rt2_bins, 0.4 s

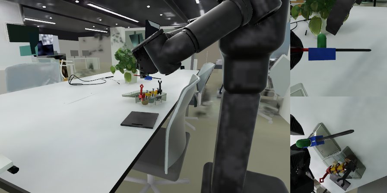R 499 -227 159, 7 77 -63, -62 53 58, 27. L 523 -144 135, 43 -75 -50, -25 43 -87, 6. Camera 89 833 297, 38 -89 -28, -92 -39 -1

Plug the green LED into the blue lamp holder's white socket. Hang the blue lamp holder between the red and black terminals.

0 128 128 130 120 215 53 158 128 129 128 128 128 128 255
